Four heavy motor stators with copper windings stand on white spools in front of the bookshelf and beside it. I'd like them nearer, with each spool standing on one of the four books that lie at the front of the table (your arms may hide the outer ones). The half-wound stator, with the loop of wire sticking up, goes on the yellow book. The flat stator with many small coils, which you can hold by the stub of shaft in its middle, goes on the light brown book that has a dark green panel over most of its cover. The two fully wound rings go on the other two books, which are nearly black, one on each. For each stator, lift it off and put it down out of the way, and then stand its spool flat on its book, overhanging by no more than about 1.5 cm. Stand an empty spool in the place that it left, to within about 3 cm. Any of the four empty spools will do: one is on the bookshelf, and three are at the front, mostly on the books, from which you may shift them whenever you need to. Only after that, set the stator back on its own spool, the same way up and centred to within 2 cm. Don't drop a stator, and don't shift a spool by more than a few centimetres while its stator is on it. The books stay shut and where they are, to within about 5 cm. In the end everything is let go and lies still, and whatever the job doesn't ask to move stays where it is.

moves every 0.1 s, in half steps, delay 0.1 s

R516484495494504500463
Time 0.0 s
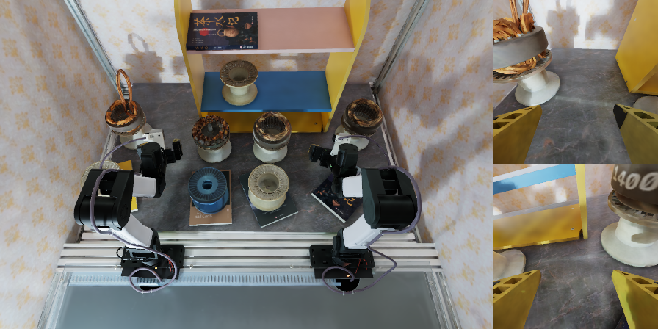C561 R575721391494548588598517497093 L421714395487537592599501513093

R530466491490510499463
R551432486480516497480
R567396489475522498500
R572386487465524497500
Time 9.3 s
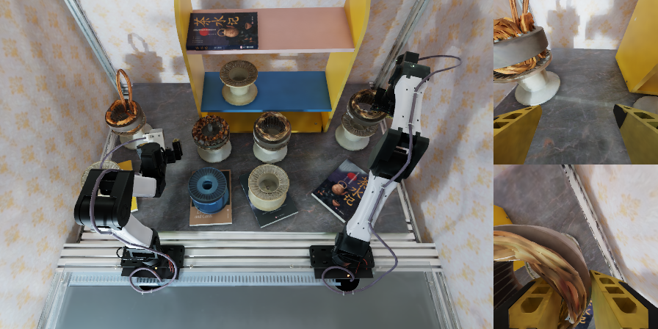C561 R619694408514596525588500452031 L421714395487537592599501513093

R503516503
R501516503
R502516501
R502516501
R501516498
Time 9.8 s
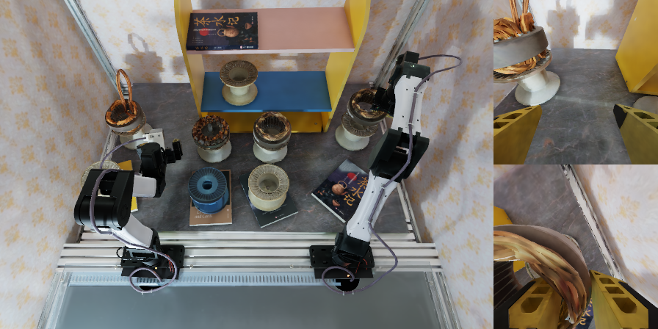C561 R619694409514596526588500452031 L421714395487537592599501513093

R501516498
R501516498
R501512498
R501510498
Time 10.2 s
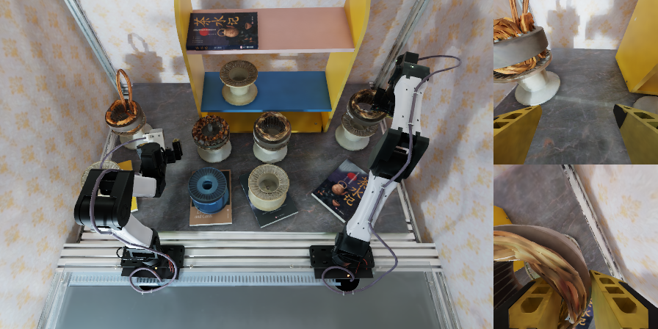C561 R619695409514596525588500452031 L421714395487537592599501513093

R500510500
R495510484
R488508468497498501490
R471502444497494501490
R457472426500490500490
R440436427510482497490
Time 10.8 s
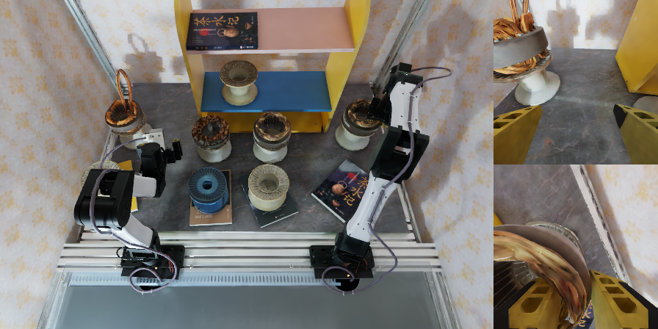C561 R617705402511598518588498453031 L421714395487537592599501513093

R426428431511476498490
R435442450509478499490
R422464463506472500490
R413482470503468503490
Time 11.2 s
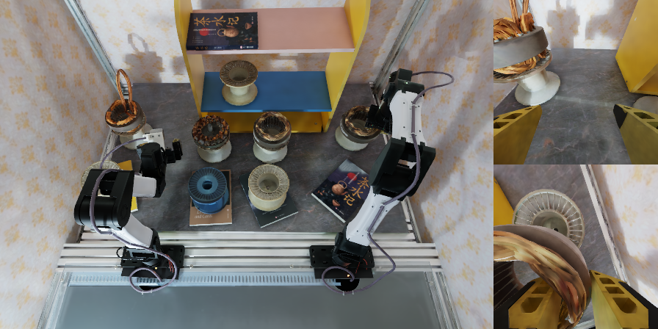C561 R610697393512596524592498461031 L421714395487537592599501513093

R415494465501470504490
R410502459499466504490
R410504459501464503490
R433498473504472501490
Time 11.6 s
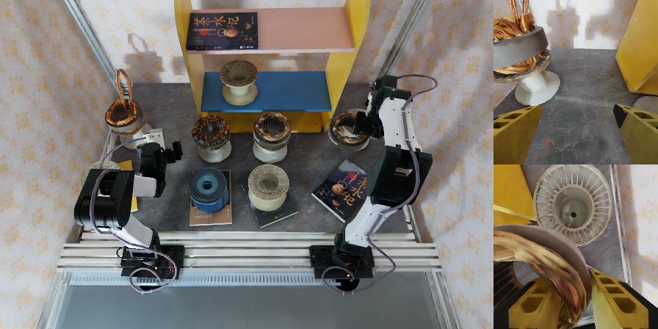C561 R598700387508597523597498475031 L421714395487537592599501513093

R435510480503472503490
R436526484503470503490
R441530486501474503490
R436544484499470504490
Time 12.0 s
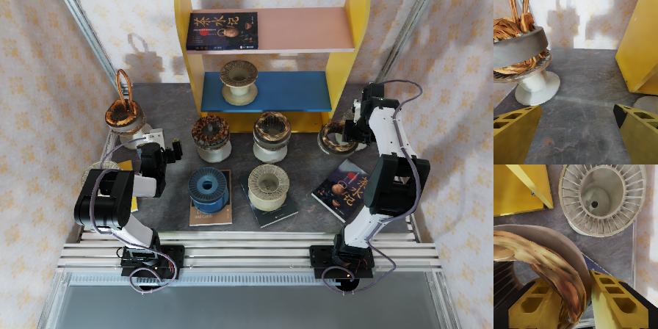C561 R590705384505597525599498488031 L421714395487537592599501513093

R432550488499468504490
R437548491501470504490
R441550493501472504490
R446546497500476506490
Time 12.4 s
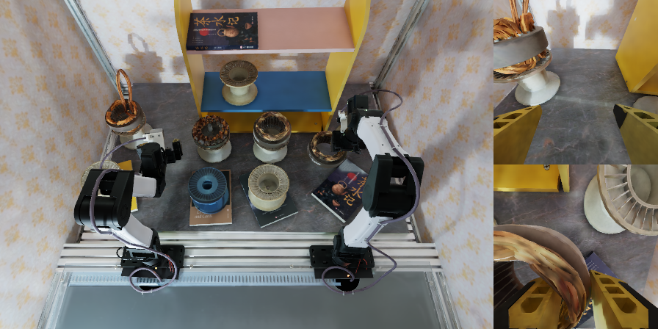C561 R582714382502597523600497501031 L421714395487537592599501513093

R452540498500478506490
R461538497500484506490
R468540495498486506490
R473542493496490505490
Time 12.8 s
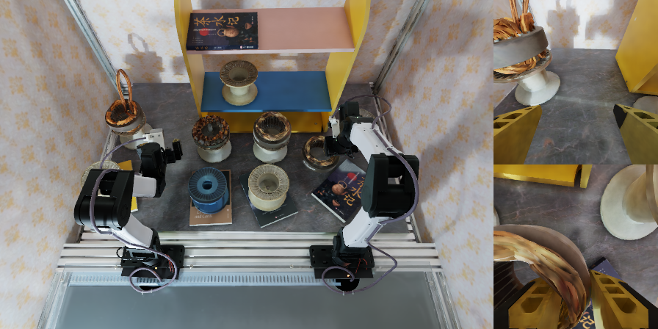C561 R578719383500596527600497508031 L421714395487537592599501513093

R476536490492490506490
R478534490492492506490
R478536490492494506490
R478540490490494505490
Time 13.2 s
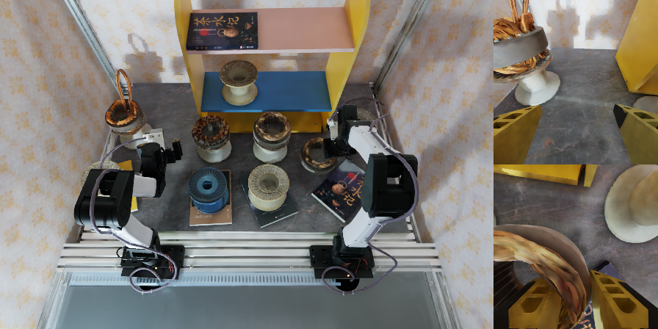C561 R578721384500596529599497510031 L421714395487537592599501513093

R479544487487494506490
R480546485487494506490
R480546485487496506490
R480542485485496506490
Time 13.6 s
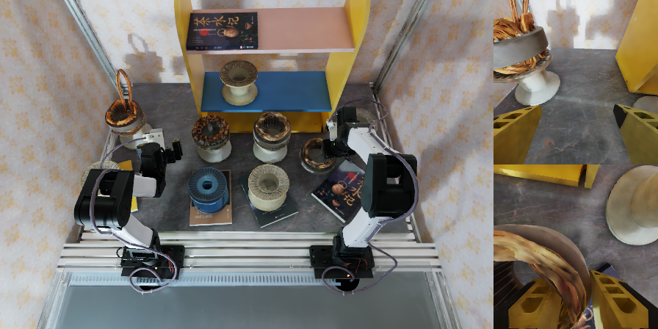C561 R578723384500595530599497510031 L421714395487537592599501513093

R480538485485496506490
R481536487485496506490
R481536487485496506490
R479536487485496506490
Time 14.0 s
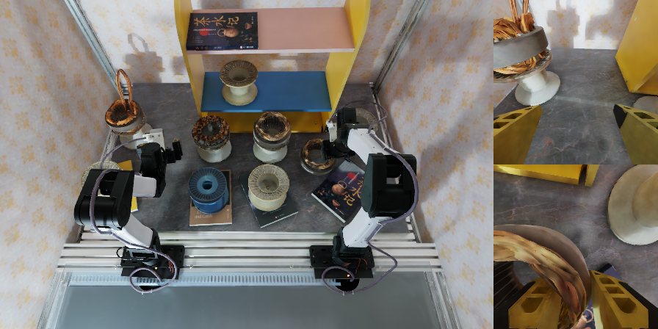C561 R578724384500596529599497510031 L421714395487537592599501513093

R482530485487496506490
R486518487490498505490
R492506491494500504490
R497502490
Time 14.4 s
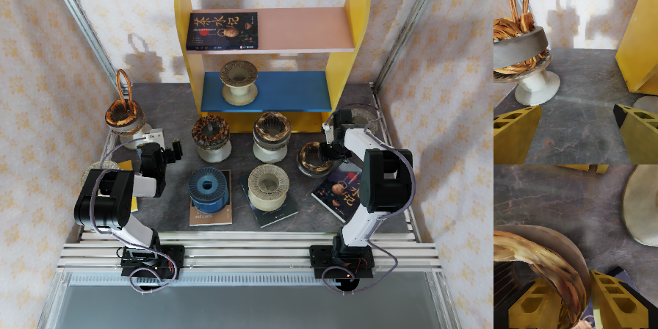C561 R576727383498597525599499512031 L421714395487537592599501513093

R501502492
R501502492
R501502492
R501502492
R501502492
R501502492
R502500494
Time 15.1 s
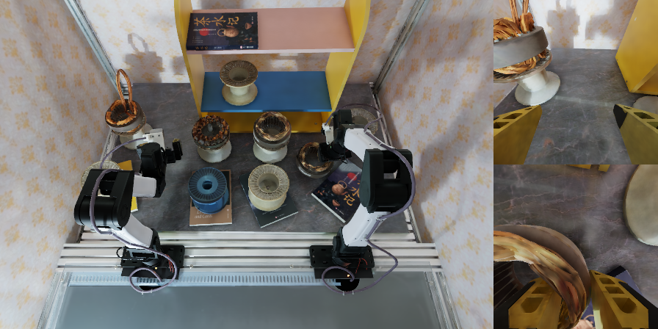C561 R575727382497597524599500512031 L421714395487537592599501513093

hold
hold
hold
hold
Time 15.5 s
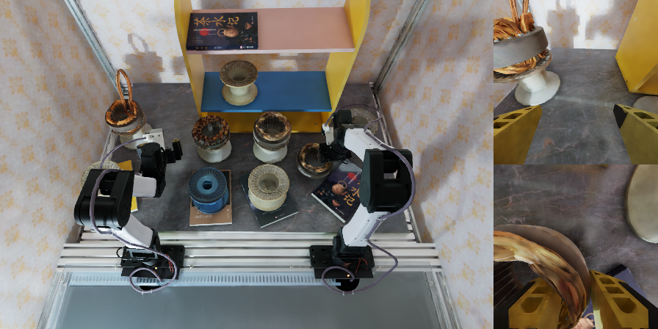C561 R575727382497597524599500512031 L421714395487537592599501513093

hold
R499514502
R499528502
R499528502
R501524503
R501514504504500499527
R501512504504500499527
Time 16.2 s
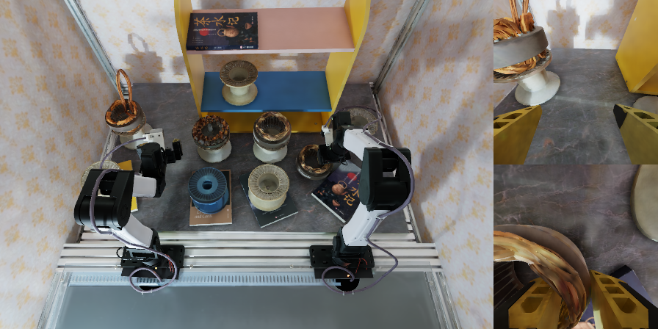C561 R575729382496597523599501512033 L421714395487537592599501513093

R501512503503498499523
R517526480491500489500
R524538468484500486500
R522538465484500486500
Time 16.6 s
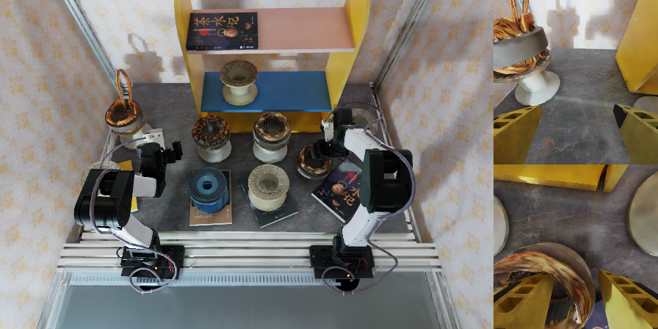C561 R572726387490594531599506512056 L421714395487537592599501513093

R523512463484500486500
R519488462484500486500
R517452457485500489500
R515416455489498490500
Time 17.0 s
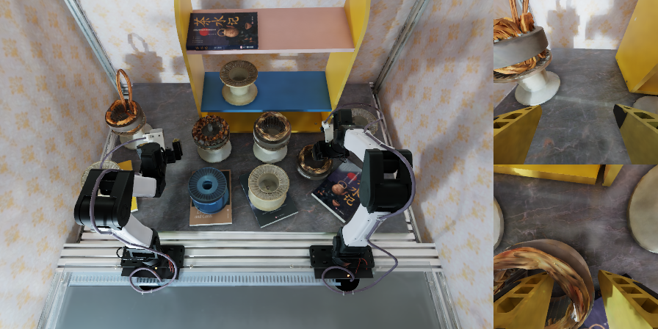C561 R573727384493596527599504512056 L421714395487537592599501513093

R515386461504498493500
R516378459513498494500
R526396462508506494500
R537412470499512496500
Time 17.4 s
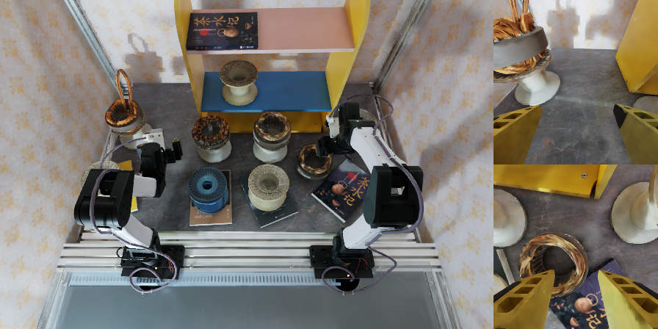C561 R574709380493594535599503512056 L421714395487537592599501513093

R566424499491526495500
R585426518487538495500
R590448533482542498500
R584482533475542500500
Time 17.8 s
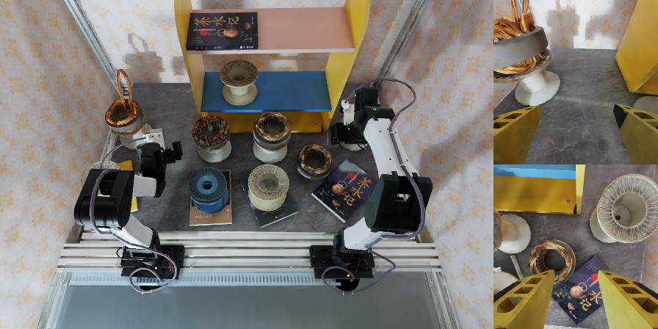C561 R584693387498592539600503499056 L421714395487537592599501513093

R576504526470538500500
R553510505473528499500
R556512509475528500500
R564514516477530500500
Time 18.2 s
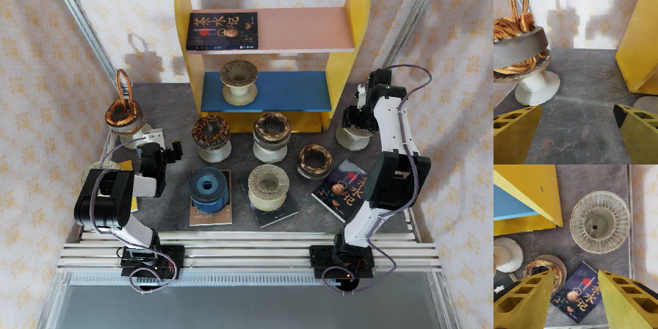C561 R592693394501595532599504485056 L421714395487537592599501513093

R579520529475536500500
R561524512477528499500
R559532501475528500500
R558534497474526502500
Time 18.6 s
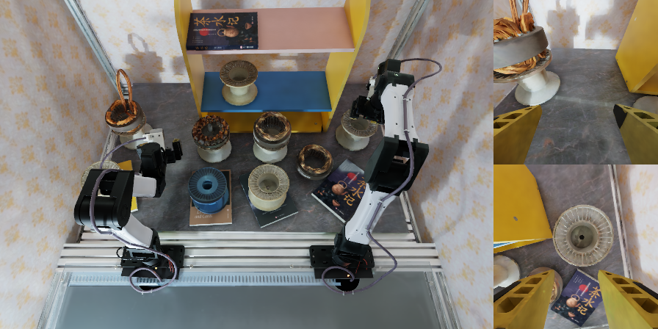C561 R601694401503596527596505472056 L421714395487537592599501513093

R568534506477528500500
R565542501475526500500
R541536484475520500500
R530532481477514500500
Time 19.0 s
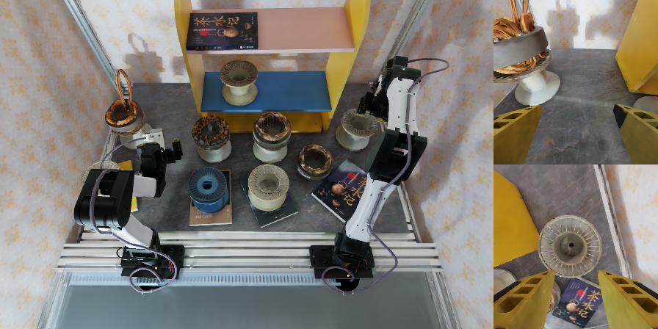C561 R610698407505597523592505461056 L421714395487537592599501513093

R526530479479512499500
R529532482481512500500
R530536481481512500500
R527534482481512500500
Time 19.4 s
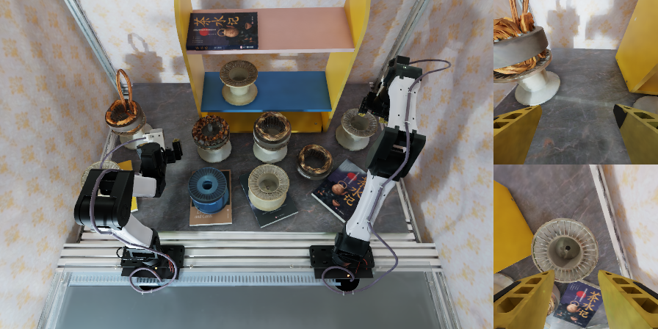C561 R612700407504598520591505458056 L421714395487537592599501513093

R527532484484512499500
R525528483484510499500
R525530481484510499500
R523526482484510499500
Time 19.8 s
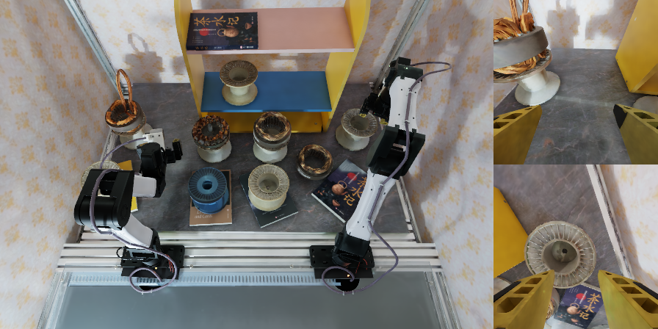C561 R614702408504598519590505456056 L421714395487537592599501513093

R520524479484508499500
R516522478484506499500
R515520475484506497500
R515520475484506497500
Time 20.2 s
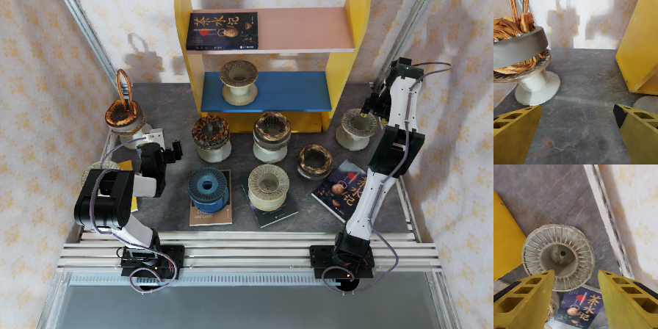C561 R615702409504598518589505455056 L421714395487537592599501513093

R515520475484506497500
R512518479486504497500
R507512485492504499500
R503504492
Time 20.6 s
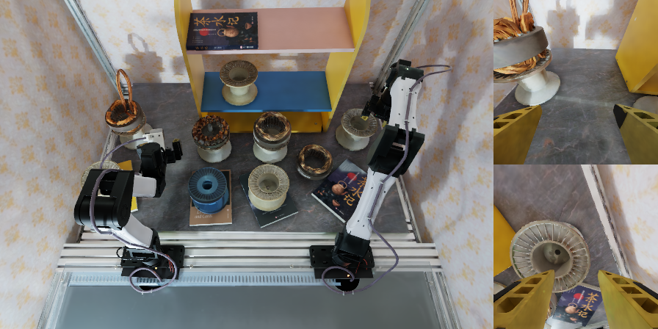C561 R617705406505599512588501453056 L421714395487537592599501513093

hold
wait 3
R503514503
R508530507
R508546509
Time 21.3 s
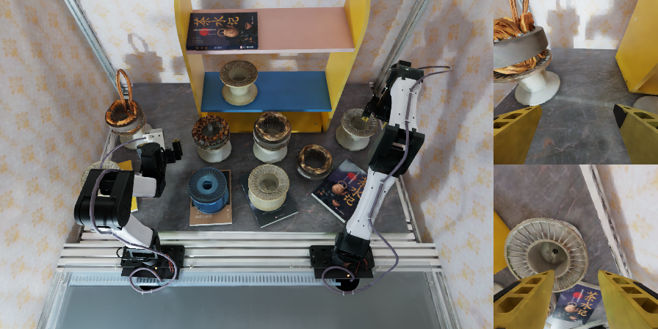C561 R617706405505599510588500452056 L421714395487537592599501513093

R509558511
R509560518
R509558524507498498500
R509540524508498496500
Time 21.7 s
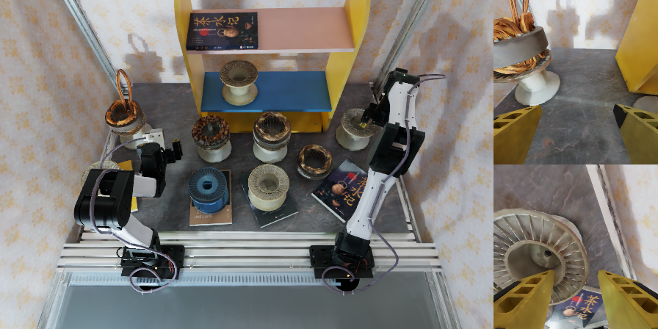C561 R617714404504600507587500452056 L421714395487537592599501513093

R507526522507498498500
R505516516507498498500
R504516514
R502516511504498499460
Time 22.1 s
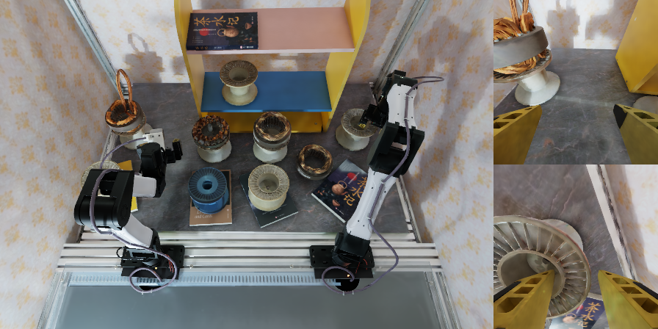C561 R618715405505599509587500452056 L421714395487537592599501513093

R503514510503498499460
R502512507503498499463
R502512507502498501465
R500512506502498501465
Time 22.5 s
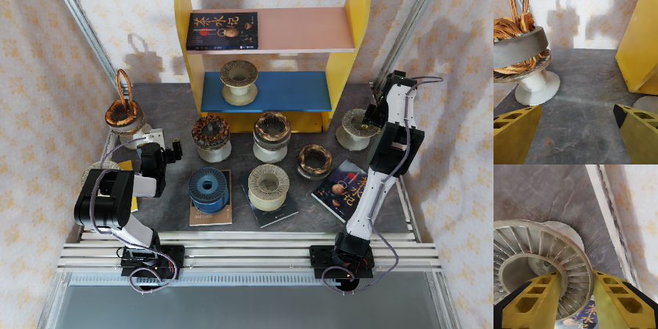C561 R618716406505599510587500452037 L421714395487537592599501513093

R502510507502500501465
R501490504
R501468504
R501450504
R500434506
R497440497
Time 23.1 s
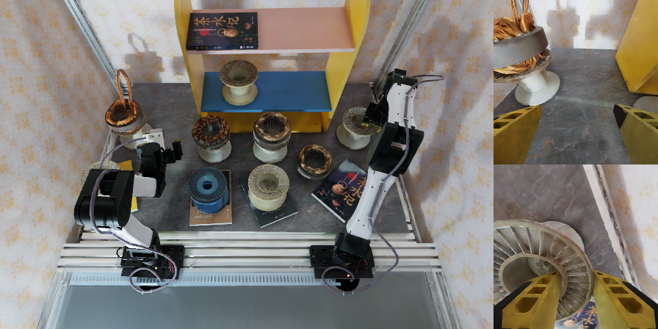C561 R619713409506599512587501451037 L421714395487537592599501513093

R494454487
R491472482
R492476485
R495476490
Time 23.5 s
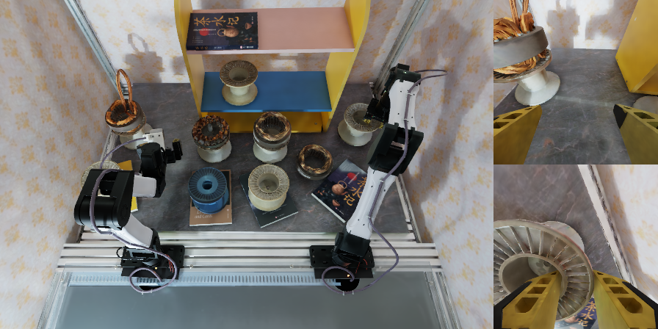C561 R619710408506599511587501451037 L421714395487537592599501513093

R496478492
R497486495
R497490497
R498492499
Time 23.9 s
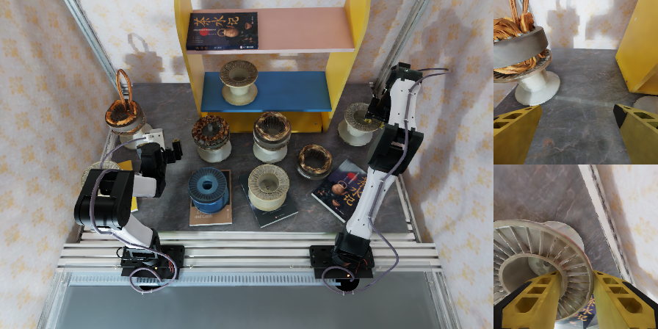C561 R618708407505599510587500451037 L421714395487537592599501513093

R499494502
R499496502
R499496502
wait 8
R498492480
R496484461501498498490
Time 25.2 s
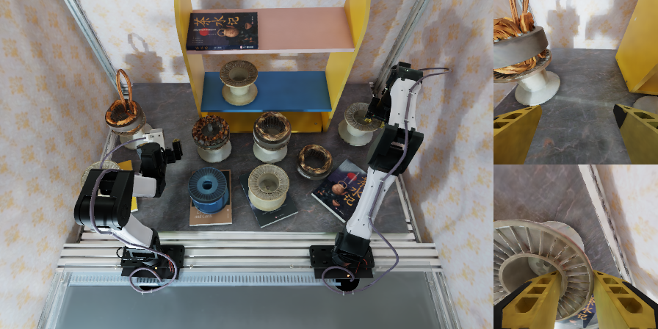C561 R618708407505599510587500451037 L421714395487537592599501513093

R495476435
R497458427508494496490
R500454437512494496490
R500460437515492494490
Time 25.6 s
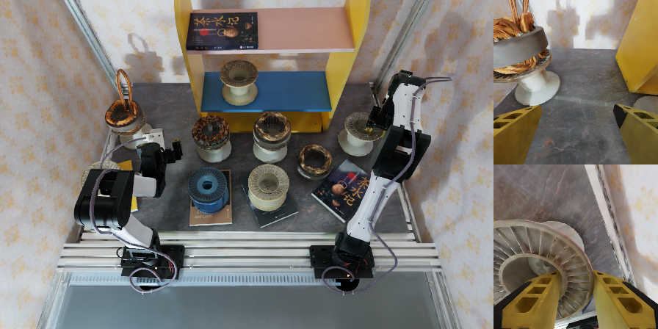C561 R617706393504600505587499452037 L421714395487537592599501513093

R497474434510490495490
R492484425508490496490
R495486446507490498490
R493486447509490499490
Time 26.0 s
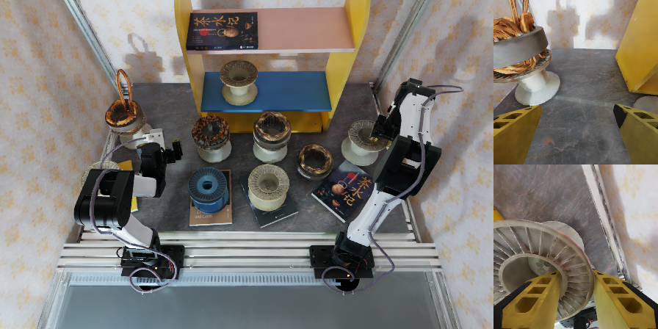C561 R616702380504600506589499454037 L421714395487537592599501513093

R492488442509490499490
R485490425506490500490
R485488440506492500490
R481488443508492501490
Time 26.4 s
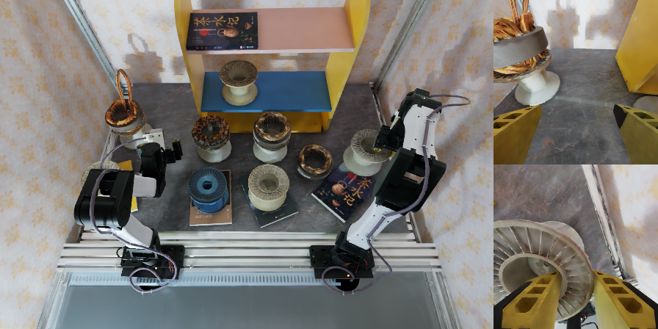C561 R615700369506600508589498455037 L421714395487537592599501513093

R475494437506490502490
R469500422505490504490
R462500426506488502490
R452504431506486502490
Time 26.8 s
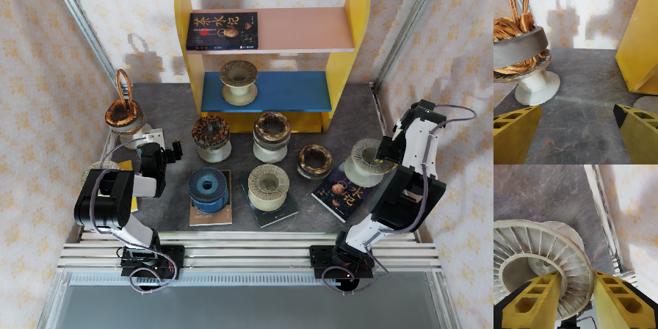C561 R612698357507599509590498457037 L421714395487537592599501513093

R441516457505480504490
R438526477503478505490
R451526494503482505490
R459532507503484505490
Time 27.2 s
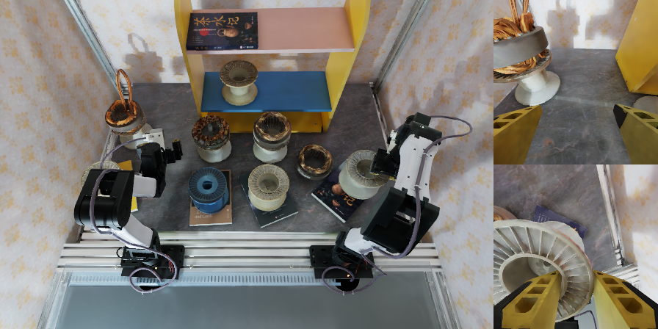C561 R605700349506599509593498464037 L421714395487537592599501513093

R470534513505486504490
R473536516507488504490
R478528516508490503490
R483524513508492503490
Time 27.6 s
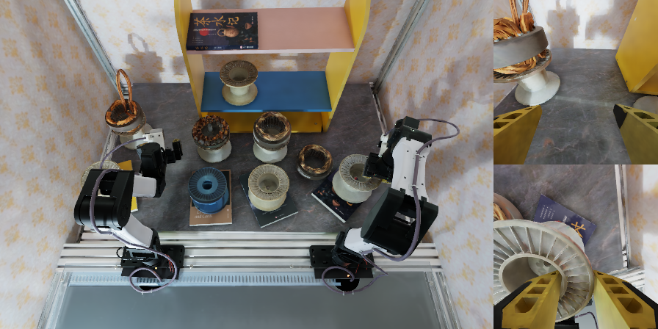C561 R603704349505600508594498467037 L421714395487537592599501513093

R487522513508492503490
R488524511508494503490
R486524510508494503490
R486526510505494504490
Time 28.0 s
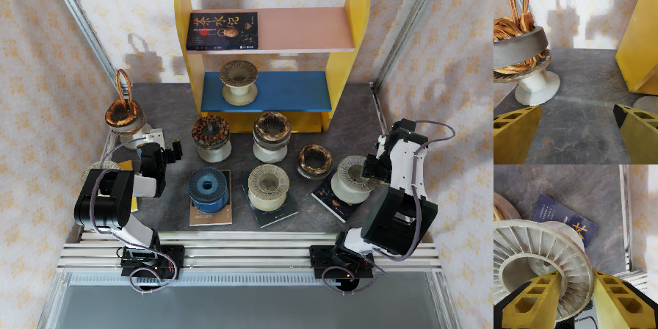C561 R603707350505600509595498468037 L421714395487537592599501513093

R486522510506494502490
R486516510505494504490
R487514508505494504490
R487512508505494504490
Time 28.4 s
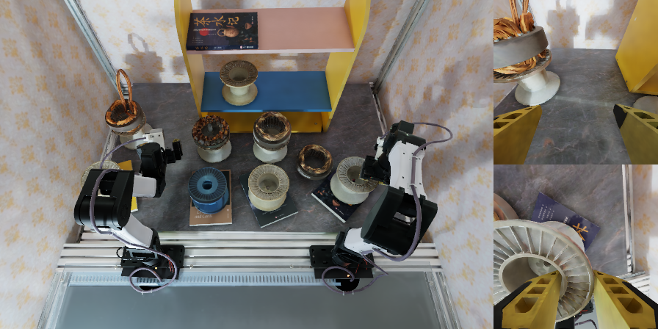C561 R603708350505599509595498468037 L421714395487537592599501513093

R487512506505494504490
R485512506505494504490
R488508504503496503490
R491500508
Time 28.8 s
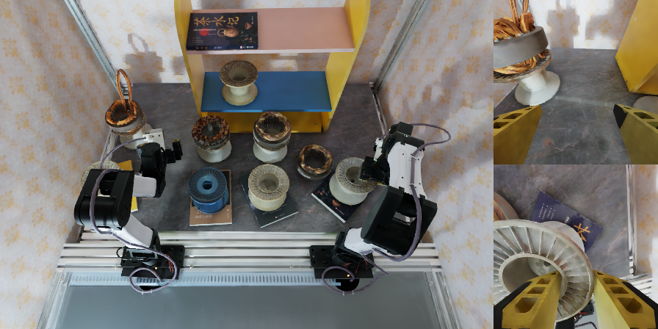C561 R601710350504599510595499469037 L421714395487537592599501513093

R496498505
hold
hold
hold
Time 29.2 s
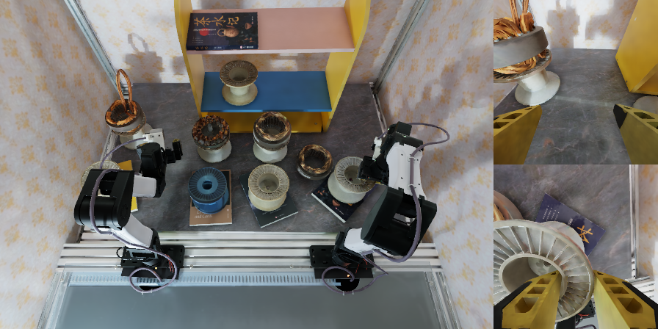C561 R601710351504599512595500470037 L421714395487537592599501513093

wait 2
R501510498
R501520498
R500518500500500500523
R501510503500500500523
